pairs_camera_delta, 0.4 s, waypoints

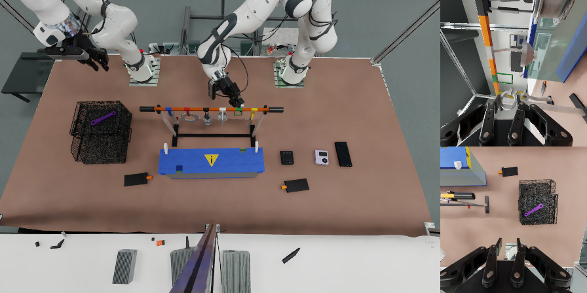R -504 -333 751, 0 31 95, -100 -2 0, 40. L 104 -206 879, 50 78 -37, -2 44 90, 42. Camera 1050, 0 -31 -95

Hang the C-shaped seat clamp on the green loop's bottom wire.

R: position x=+0 y=+0 z=+0 grip=+1 | L: position x=-10 y=-4 z=-14 rotation rx=-2.2 ry=-0.9 rz=+4.3 grip=-40
